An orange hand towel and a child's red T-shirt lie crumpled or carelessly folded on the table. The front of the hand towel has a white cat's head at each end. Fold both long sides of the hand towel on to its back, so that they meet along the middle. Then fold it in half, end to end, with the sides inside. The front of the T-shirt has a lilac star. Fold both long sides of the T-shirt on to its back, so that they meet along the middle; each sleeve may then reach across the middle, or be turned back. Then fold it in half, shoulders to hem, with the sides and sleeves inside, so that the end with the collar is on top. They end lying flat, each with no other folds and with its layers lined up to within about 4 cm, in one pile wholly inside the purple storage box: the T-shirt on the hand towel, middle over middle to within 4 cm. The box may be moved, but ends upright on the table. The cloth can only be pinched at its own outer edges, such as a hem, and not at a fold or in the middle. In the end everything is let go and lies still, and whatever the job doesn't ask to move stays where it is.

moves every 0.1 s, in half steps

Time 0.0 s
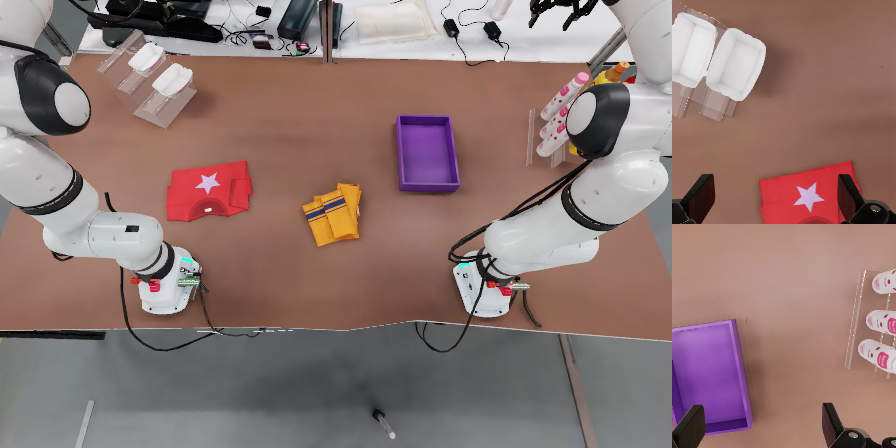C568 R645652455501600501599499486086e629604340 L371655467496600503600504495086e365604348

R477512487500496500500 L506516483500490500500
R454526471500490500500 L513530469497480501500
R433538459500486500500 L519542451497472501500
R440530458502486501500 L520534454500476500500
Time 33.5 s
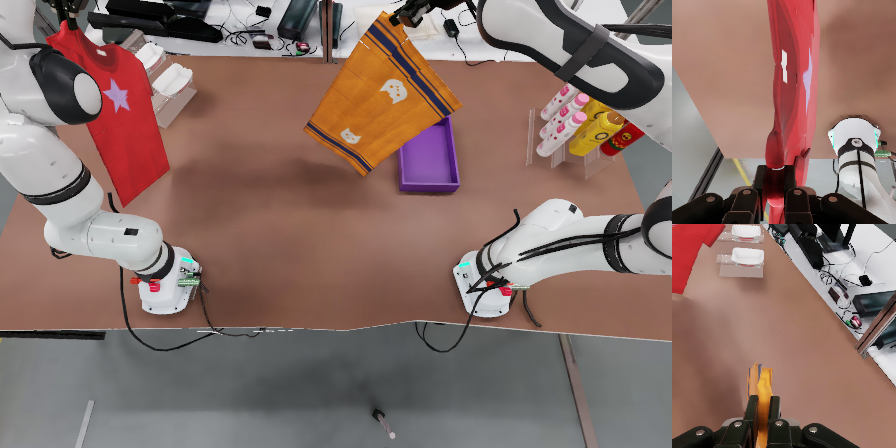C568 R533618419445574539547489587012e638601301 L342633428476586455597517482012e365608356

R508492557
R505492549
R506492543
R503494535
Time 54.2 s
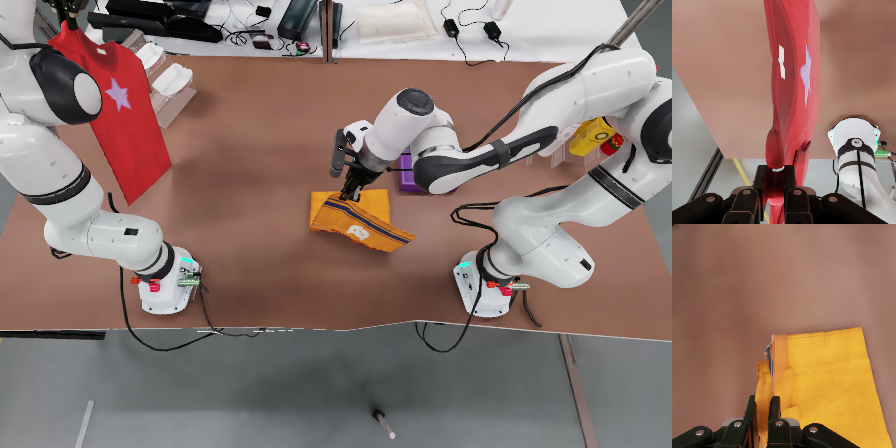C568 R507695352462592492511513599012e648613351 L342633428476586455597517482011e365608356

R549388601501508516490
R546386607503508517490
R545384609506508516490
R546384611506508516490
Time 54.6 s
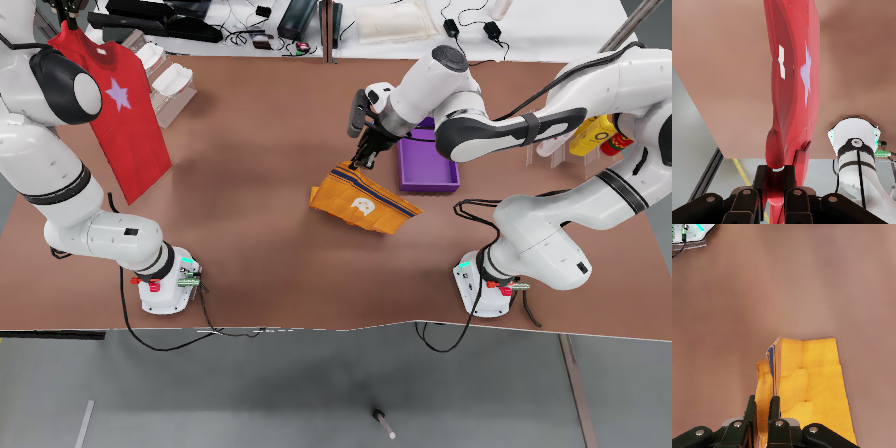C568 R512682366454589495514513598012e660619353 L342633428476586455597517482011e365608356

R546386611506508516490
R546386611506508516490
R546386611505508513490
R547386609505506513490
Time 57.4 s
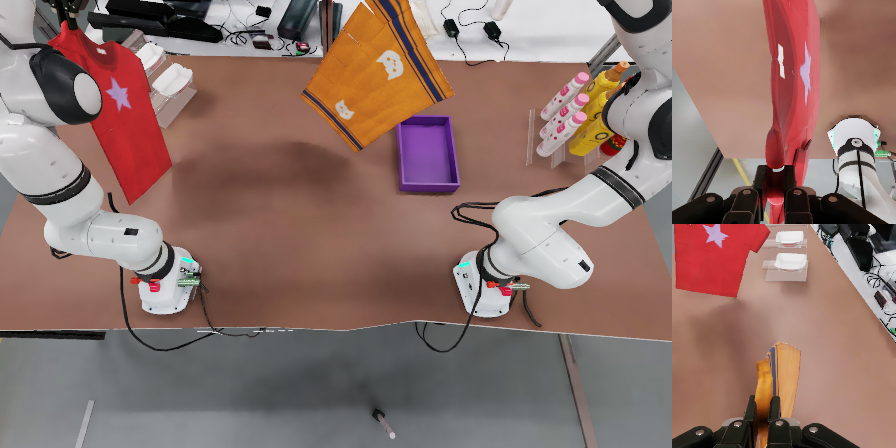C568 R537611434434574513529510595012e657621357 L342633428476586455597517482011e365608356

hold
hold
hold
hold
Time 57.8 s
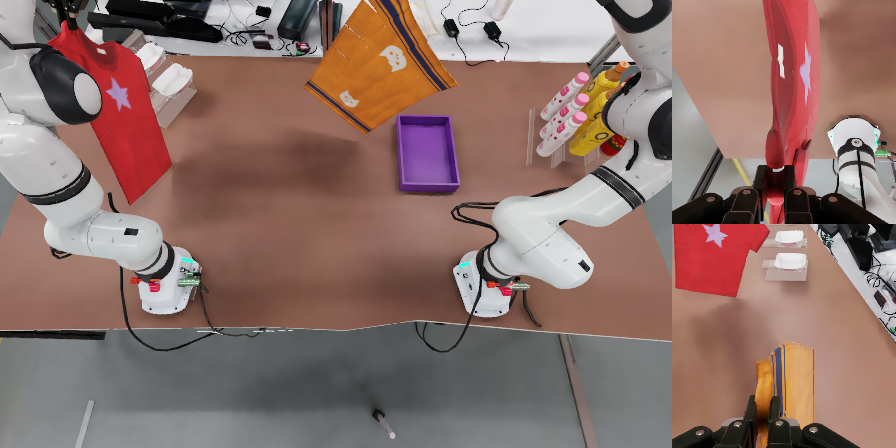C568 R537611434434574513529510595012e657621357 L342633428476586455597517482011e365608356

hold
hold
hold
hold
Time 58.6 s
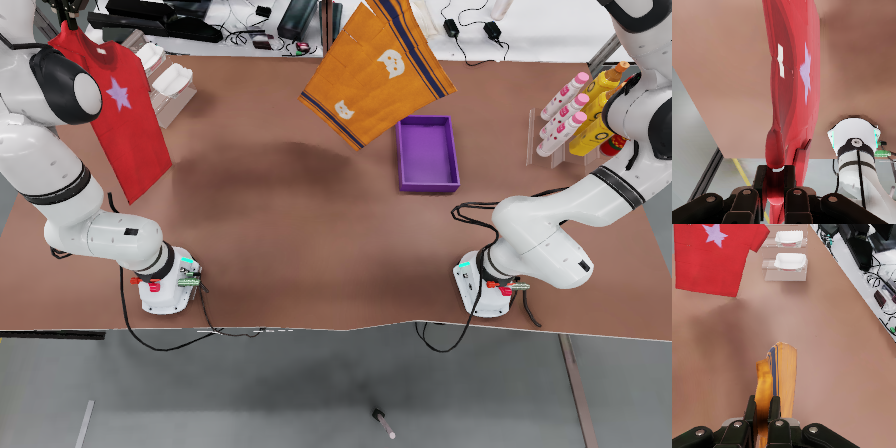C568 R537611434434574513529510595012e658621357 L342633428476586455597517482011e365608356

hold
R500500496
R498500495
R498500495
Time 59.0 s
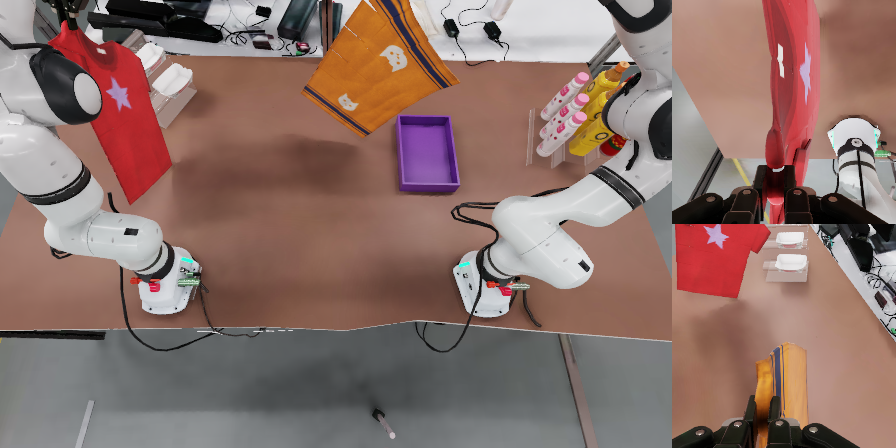C568 R537610434433574512529510595012e658621357 L342633428476586455597517482011e365608356

R497502496
R499504497
hold
hold
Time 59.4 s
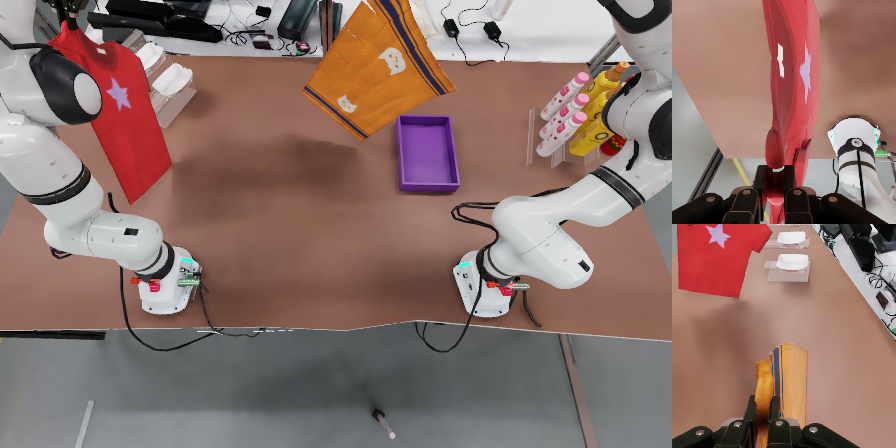C568 R537611434433574512528510595012e658621357 L342633428476586455597517482011e365608356

hold
hold
hold
hold
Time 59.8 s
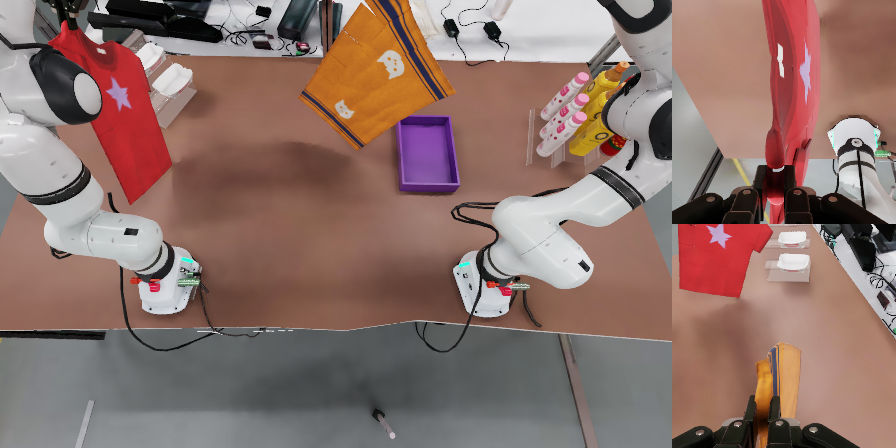C568 R537611434433573512528510595012e658621357 L342633428476586455597517482011e365608356

hold
hold
hold
hold
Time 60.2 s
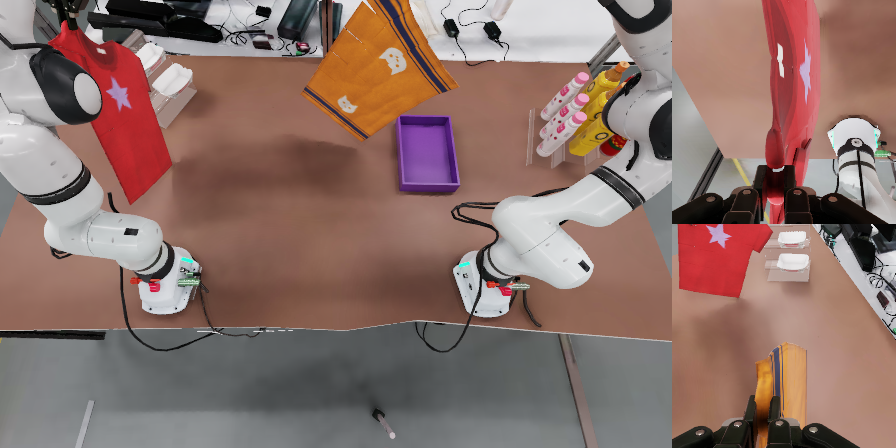C568 R537611434433574512528510595012e658621357 L342633428476586455597517482011e365608356

hold
hold
hold
hold
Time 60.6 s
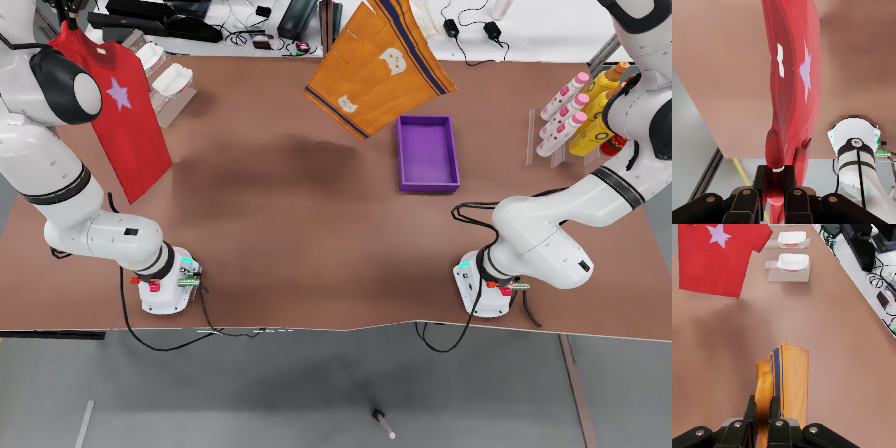C568 R537611434433573512528510595012e658621357 L342633428476586455597517482011e365608356

hold
hold
hold
hold
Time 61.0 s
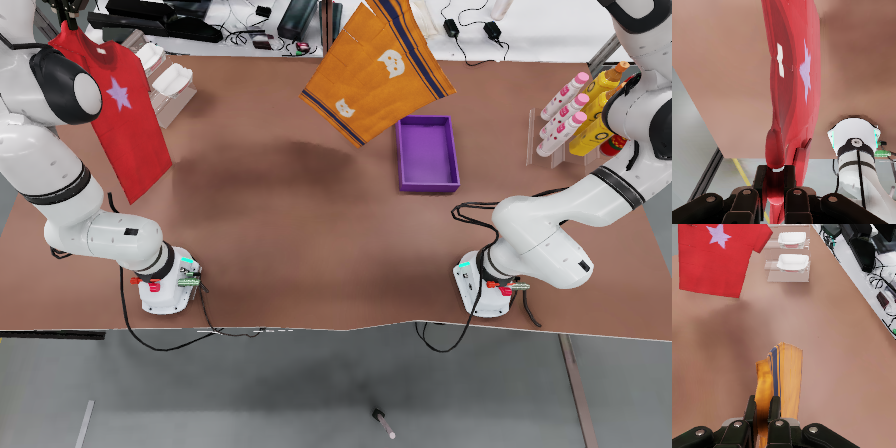C568 R537611434433573512528510595012e658621357 L342633428476586455597517482011e365608356

hold
hold
hold
hold
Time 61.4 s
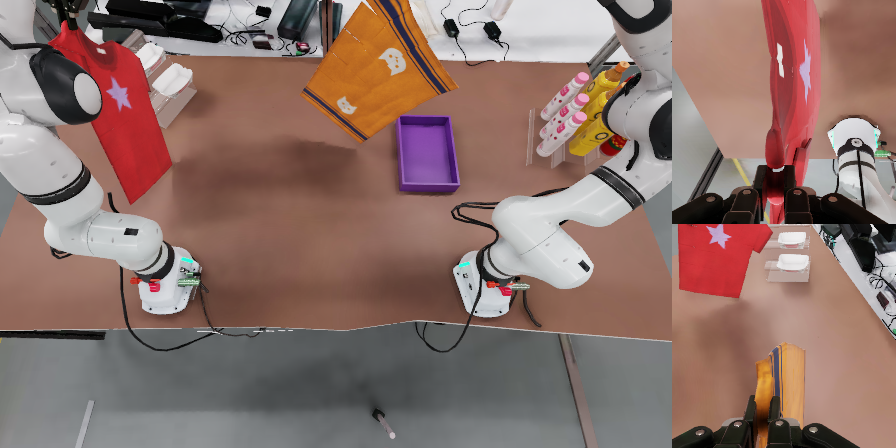C568 R537611434433573512528510595012e658621357 L342633428476586455597517482011e365608356

hold
hold
hold
hold
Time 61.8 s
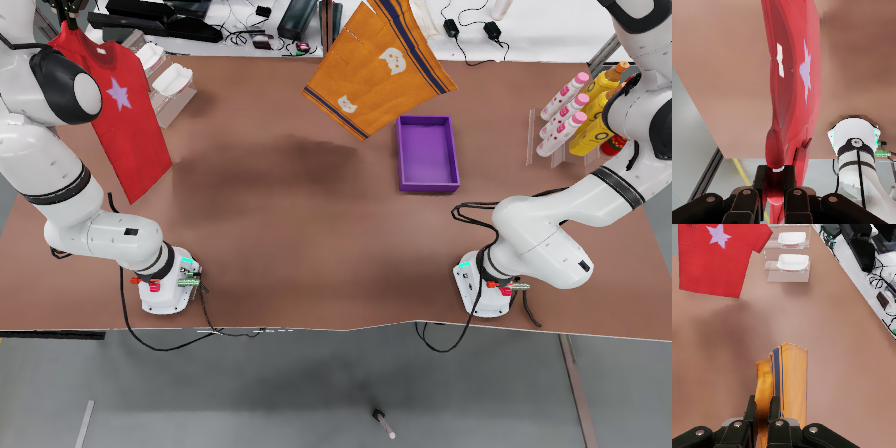C568 R537611434433573512528510595012e658621357 L342633428476586455597517482011e365608356

hold
hold
hold
hold
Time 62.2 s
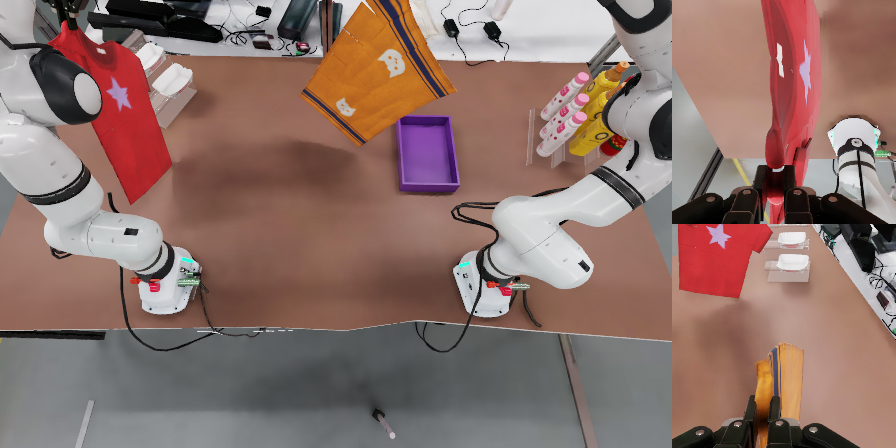C568 R537611434433573512528510595012e658621357 L342633428476586455597517482011e365608356

hold
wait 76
R489514477497500496490
R479528452496500494490
R468542429495500491490
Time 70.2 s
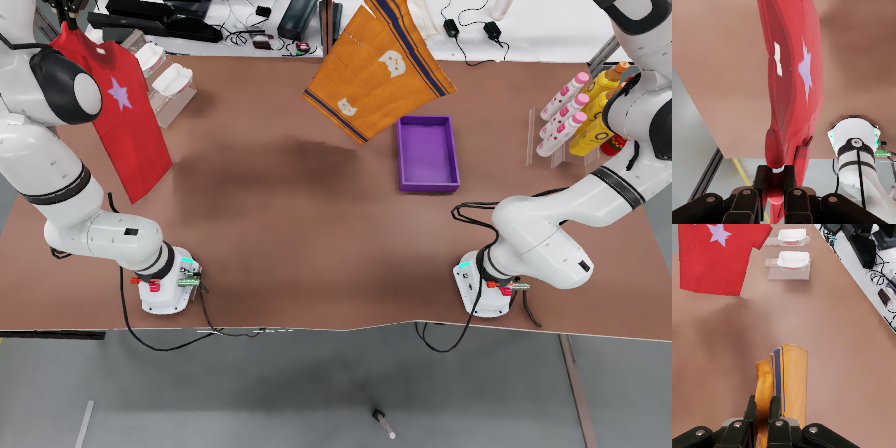C568 R536612431434574511529511595012e658621357 L342633428476586455597517482011e365608356

R472540433497500492490
R474542430498500490490
R477544429498498490490
R474546421496498489490
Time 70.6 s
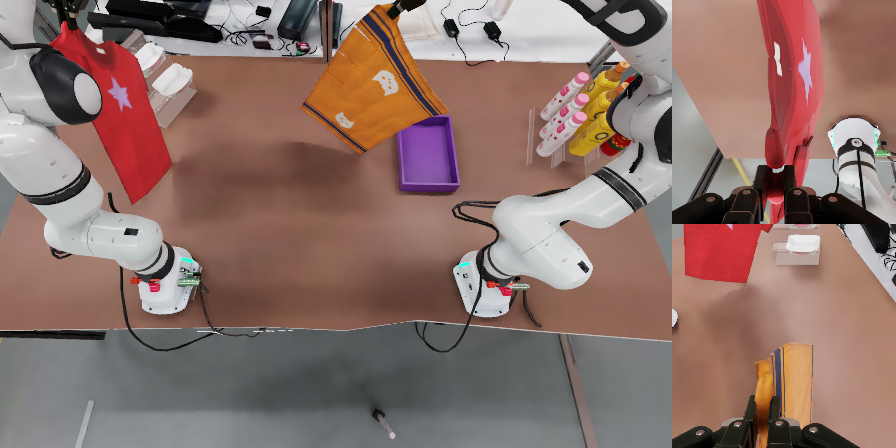C568 R531617423438578510529512595012e659620355 L342633428476586455597517482011e365608356

R479536434496498494490
R478536431495498493490
R478536427493496492490
R474538416491496491490
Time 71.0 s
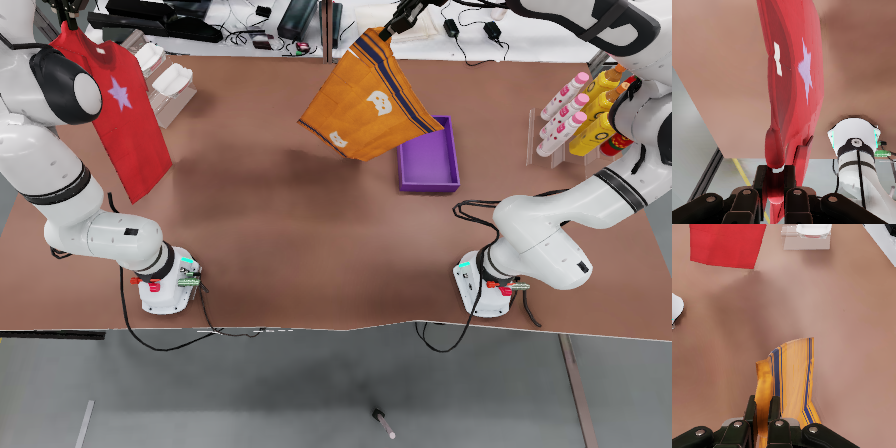C568 R527624412442581507529513595012e659619354 L342633428476586455597517482011e365608356

R479530428493496492490
R477532424491496491490
R474536421490494493490
R470540410486494491490
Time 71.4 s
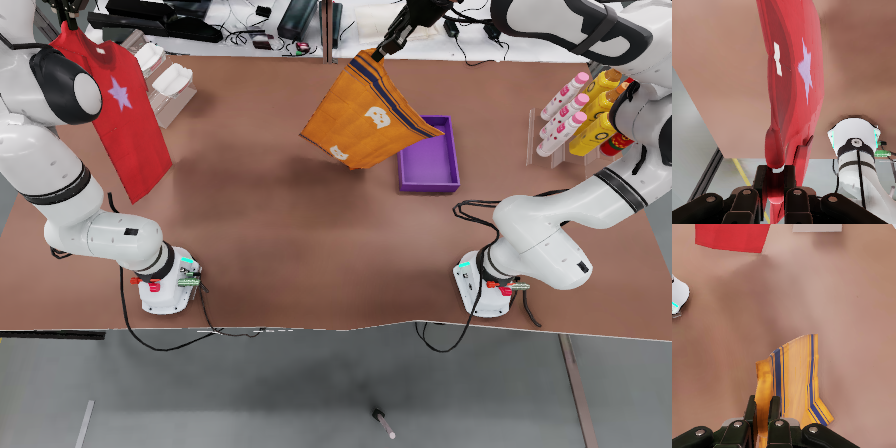C568 R523630403446584504528514595012e658618353 L342633428476586455597517482011e365608356

R475532423487494494490
R475536423487492494490
R471540422486492493490
R469546414483490494490
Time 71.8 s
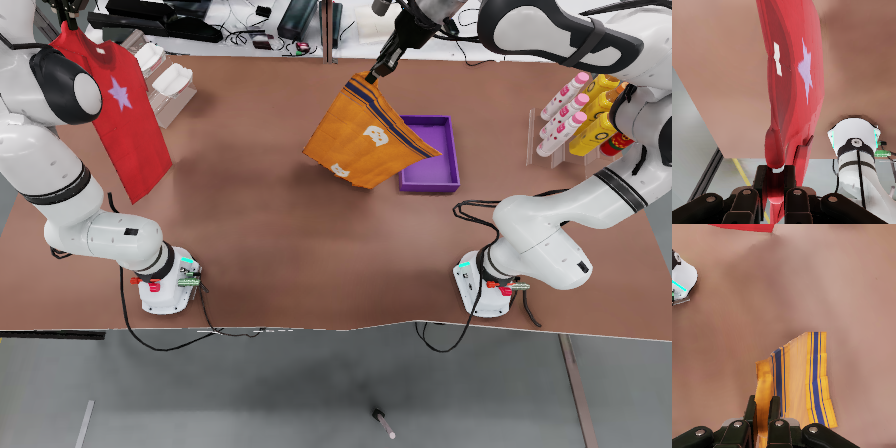C568 R520636395450587500528516595012e657617352 L342633428476586455597517482011e365608356

R471536426487492496490
R470538425487492496490
R468544424485492495490
R467550417481490493490
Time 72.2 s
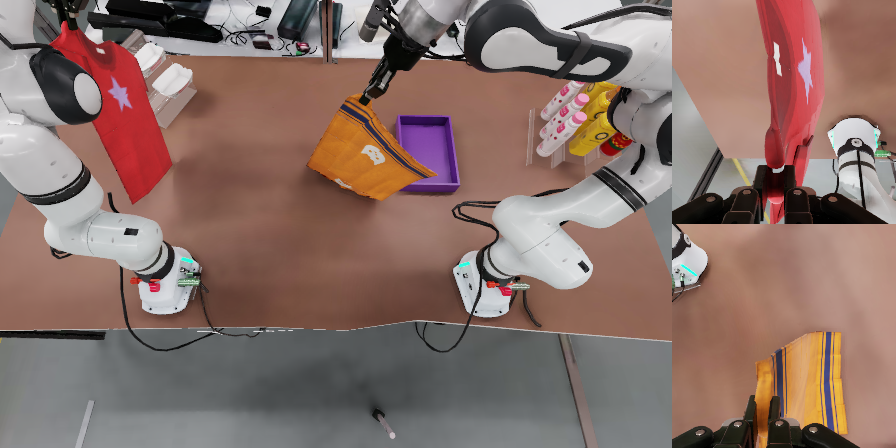C568 R517645385455589494526520595012e655617353 L342633428476586455597517482011e365608356

R469542432485492495490
R469544432485492495490
R467544426485492495490
R466552419483490494490
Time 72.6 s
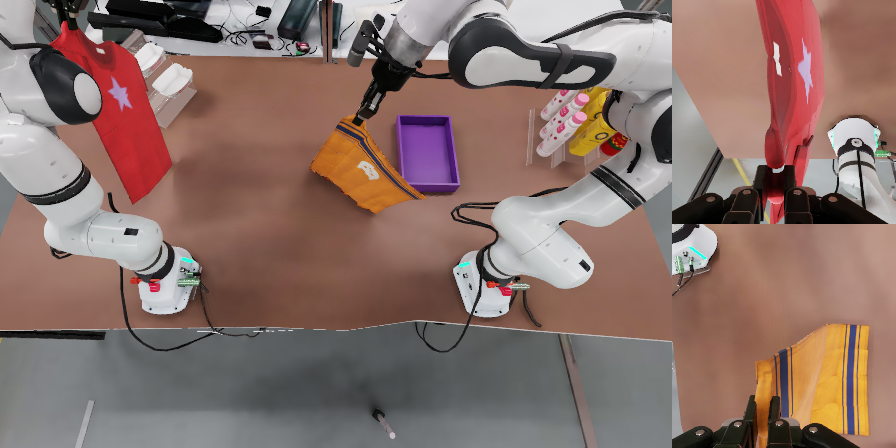C568 R514652378458590489525523594012e653616354 L342633428476586455597517482011e365608356

R470540430485492495490
R470544430487492496490
R470546428487492494490
R468554420486492493490
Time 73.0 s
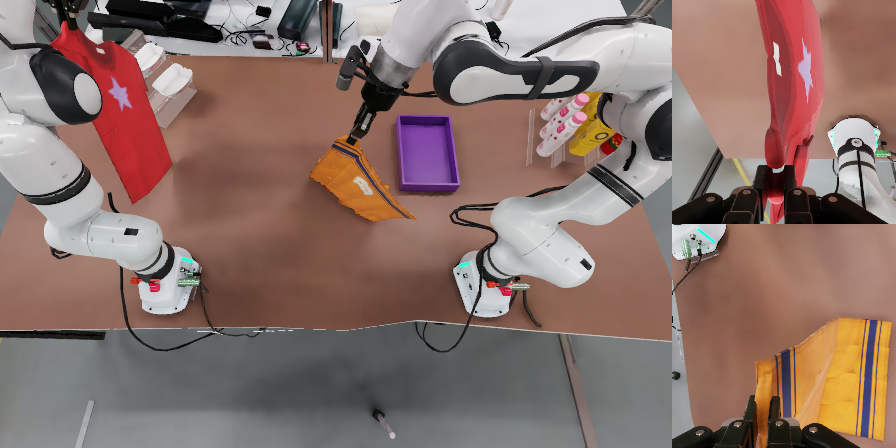C568 R510661368463591483523527594012e650616355 L342633428476586455597517482011e365608356

R471544431487492494490
R470546430489492495490
R470550428490492493490
R469556421490492493490
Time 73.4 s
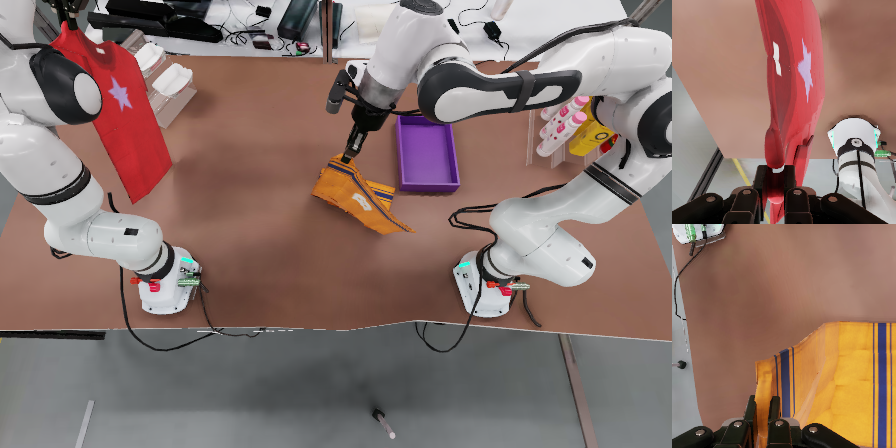C568 R507669361467592479522529593012e646615355 L342633428476586455597517482011e365608356

R473544431490494493490
R472548429490494493490
R471550426490492493490
R468556420490492493490
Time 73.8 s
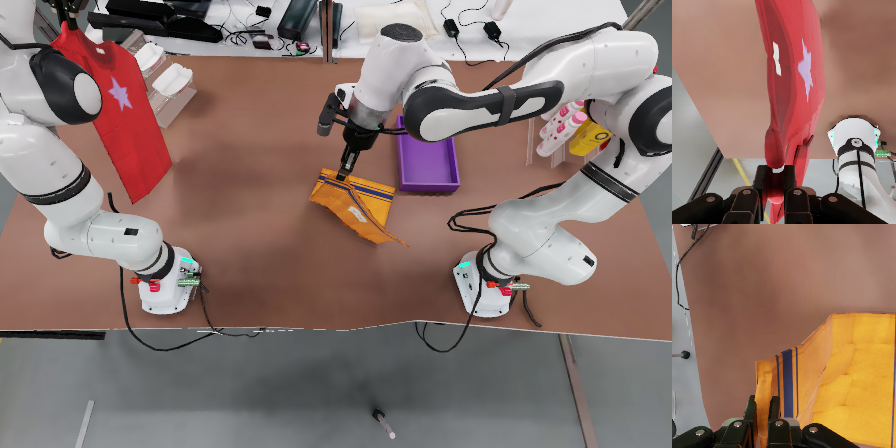C568 R504678353471593476521530593012e641614355 L342633428476586455597517482011e365608356

R473546431490494493490
R472548429493494492490
R473550427493494492490
R470558419493492492490
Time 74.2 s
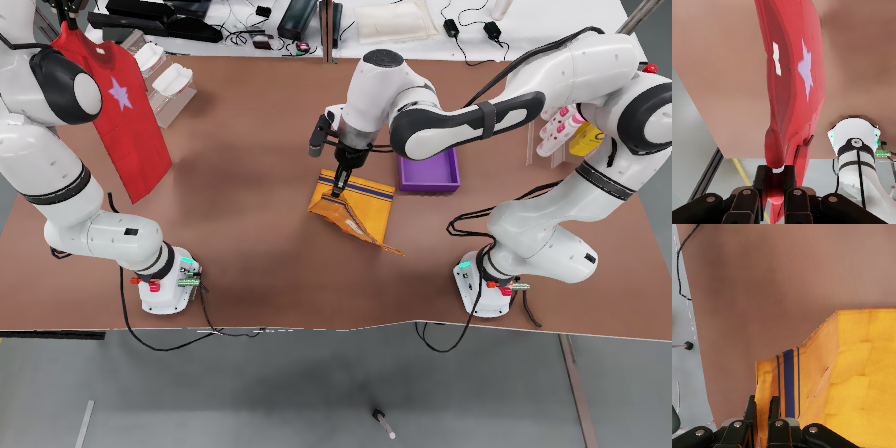C568 R501686345476593474520531593012e635612355 L342633428476586455597517482011e365608356

R474548430493494492490
R474552430495492493490
R473554427497492492490
R472560420497492492490
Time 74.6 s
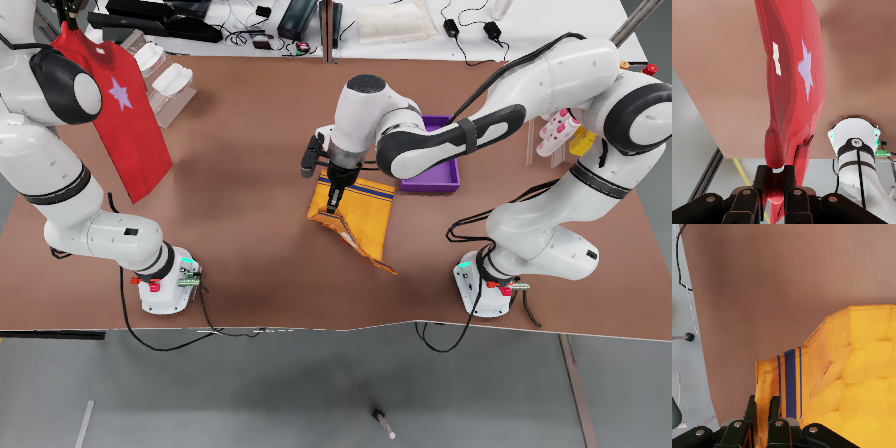C568 R497695337480594472519531593012e628611354 L342633428476586455597517482011e365608356

R476550431496492494490
R477552429499494493490
R475556428499492493490
R474562421500492491490
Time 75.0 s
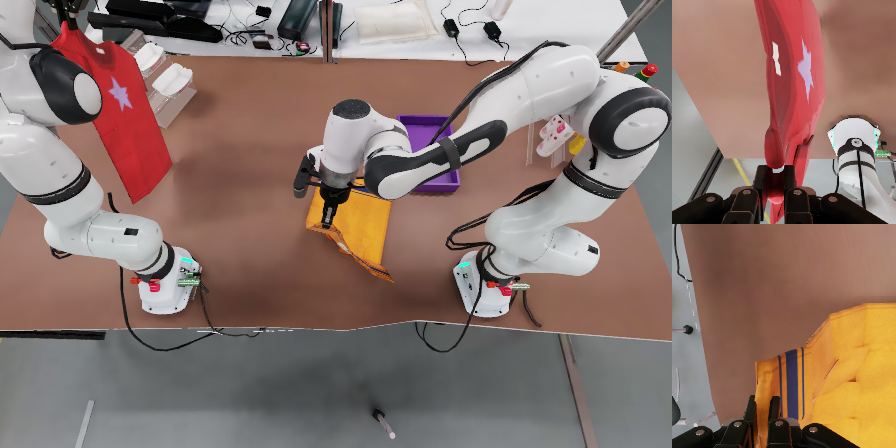C568 R494703329483595472517531594012e620610352 L342633428476586455597517482011e365608356

R478552431501492494490
R479554430502492492490
R479556430502492492490
R477564424502492492490
